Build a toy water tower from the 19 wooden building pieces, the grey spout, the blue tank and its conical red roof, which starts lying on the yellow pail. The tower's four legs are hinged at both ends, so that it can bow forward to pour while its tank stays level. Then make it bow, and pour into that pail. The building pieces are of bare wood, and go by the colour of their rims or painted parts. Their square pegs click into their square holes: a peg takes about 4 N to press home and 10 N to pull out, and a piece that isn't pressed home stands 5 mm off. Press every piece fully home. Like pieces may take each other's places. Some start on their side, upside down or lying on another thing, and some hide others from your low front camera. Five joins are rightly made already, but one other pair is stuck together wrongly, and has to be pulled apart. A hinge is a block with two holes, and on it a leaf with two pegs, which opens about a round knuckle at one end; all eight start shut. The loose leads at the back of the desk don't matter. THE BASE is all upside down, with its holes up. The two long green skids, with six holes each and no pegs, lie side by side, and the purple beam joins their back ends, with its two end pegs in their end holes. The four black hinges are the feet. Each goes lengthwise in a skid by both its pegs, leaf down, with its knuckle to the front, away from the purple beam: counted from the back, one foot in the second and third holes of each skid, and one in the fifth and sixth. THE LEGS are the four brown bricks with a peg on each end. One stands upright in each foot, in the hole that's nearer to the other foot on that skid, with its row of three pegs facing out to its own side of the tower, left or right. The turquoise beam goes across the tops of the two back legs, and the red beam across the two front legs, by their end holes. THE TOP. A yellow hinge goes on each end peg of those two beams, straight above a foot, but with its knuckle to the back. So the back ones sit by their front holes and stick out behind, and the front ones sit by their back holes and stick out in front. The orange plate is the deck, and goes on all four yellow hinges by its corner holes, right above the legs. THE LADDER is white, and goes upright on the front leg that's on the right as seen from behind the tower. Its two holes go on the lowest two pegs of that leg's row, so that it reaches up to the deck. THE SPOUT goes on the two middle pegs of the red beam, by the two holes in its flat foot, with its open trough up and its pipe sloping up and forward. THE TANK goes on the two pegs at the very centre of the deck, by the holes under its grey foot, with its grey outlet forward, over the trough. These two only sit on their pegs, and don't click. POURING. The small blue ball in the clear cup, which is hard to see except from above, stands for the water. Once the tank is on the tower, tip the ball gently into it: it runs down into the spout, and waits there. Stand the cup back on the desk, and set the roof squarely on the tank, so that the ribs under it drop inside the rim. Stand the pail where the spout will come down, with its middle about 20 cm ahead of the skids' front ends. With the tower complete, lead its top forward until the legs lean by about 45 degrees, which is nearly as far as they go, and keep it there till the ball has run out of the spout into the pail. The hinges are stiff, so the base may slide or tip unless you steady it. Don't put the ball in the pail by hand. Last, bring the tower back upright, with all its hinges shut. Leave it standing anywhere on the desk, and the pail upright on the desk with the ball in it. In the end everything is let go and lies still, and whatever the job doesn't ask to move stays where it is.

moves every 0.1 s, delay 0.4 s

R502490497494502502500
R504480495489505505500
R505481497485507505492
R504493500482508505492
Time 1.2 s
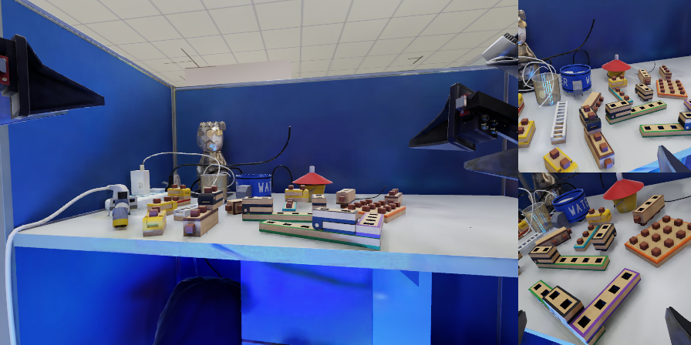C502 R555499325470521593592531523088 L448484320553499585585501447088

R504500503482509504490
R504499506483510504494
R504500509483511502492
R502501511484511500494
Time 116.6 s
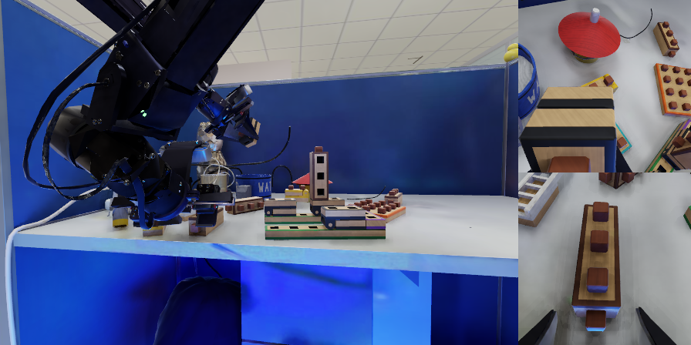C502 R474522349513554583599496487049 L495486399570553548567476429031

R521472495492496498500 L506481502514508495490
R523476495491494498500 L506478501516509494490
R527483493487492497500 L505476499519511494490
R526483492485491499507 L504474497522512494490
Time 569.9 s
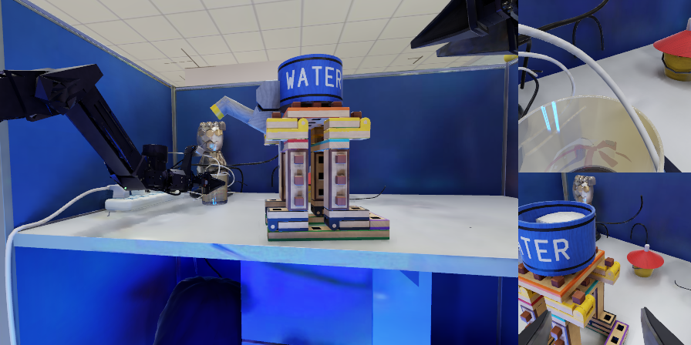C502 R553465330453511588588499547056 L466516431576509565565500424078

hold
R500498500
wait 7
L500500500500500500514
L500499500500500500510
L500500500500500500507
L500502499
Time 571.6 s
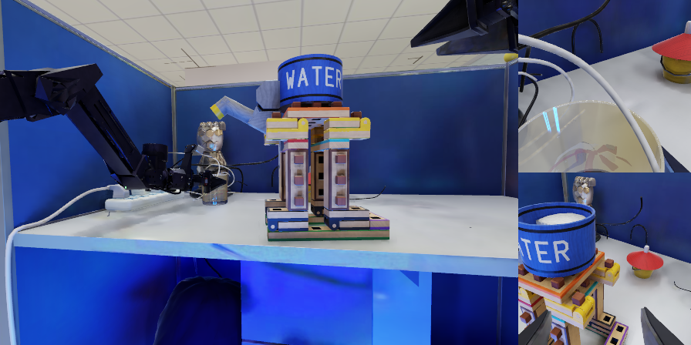C502 R553464330453511588588499547056 L467515431576508564564501423086

L500503500
L500503499
L499503499
L499504500
L499503499
L500503499
L500503499
L500504499
L500504499
L499504499
L499504499
L500504499
L500503499
L499504499
L499504499
L500503499
L500503499
L499504499
L499504499
L500503499
L500504499
L499504499
L499503499
R505487506499500500500 L495503495
R509474513498501500500 L490503492
R510471515 L489500490
R509481522497500500494 L483497488
R508488529496500500494 L481497484
R508489533496501500500 L480498482
R507491523 L486499488
R506495524499501499500 L487494487
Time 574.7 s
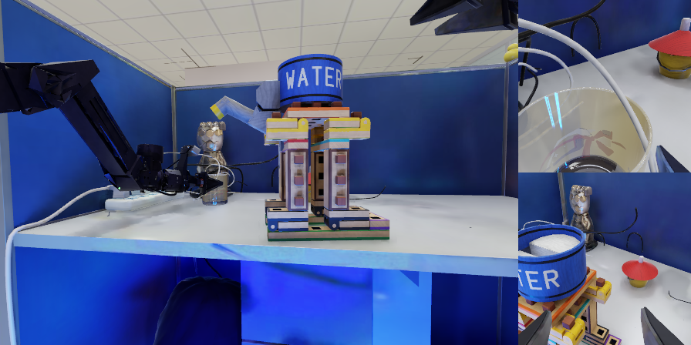C502 R556454336453511588588499547055 L464515428576509564564500423086

R506497531 L483490482
R507496538499501498500 L482486479
R505499526 L488490485
R503499525500501498494 L490487486
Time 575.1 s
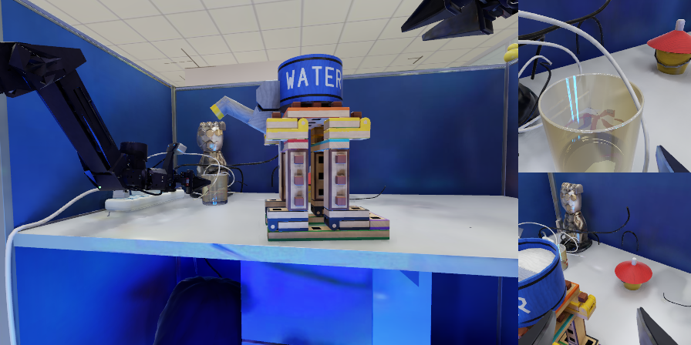C502 R559451347453516587588502547051 L456514423576509564565499424086

R503502531499501498494 L492480482
R504505537 L493473479
R503503525 L495482485
R502504525500501498500 L496486484
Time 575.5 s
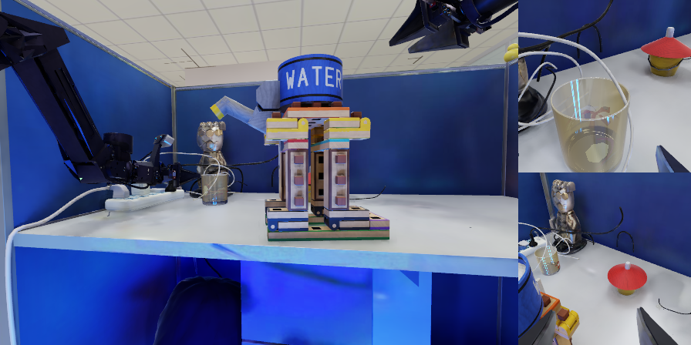C502 R561451360453518586588503547048 L450509416576508565565499424086

R501506530499501498500 L495484481496500501500
R501511536 L494475479
R501508524 L496483485
R500508523499501499495 L497488484497500500500
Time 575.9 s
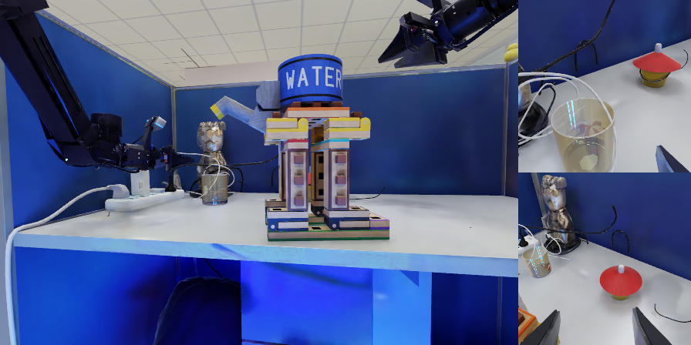C502 R561453371454521586588503547045 L449499410577507564564500423086

R498509528499501498495 L497487480496499500500
R497516534 L497477477497499500500
R499512523 L498485484
R499511521500501498500 L498489483497500500500
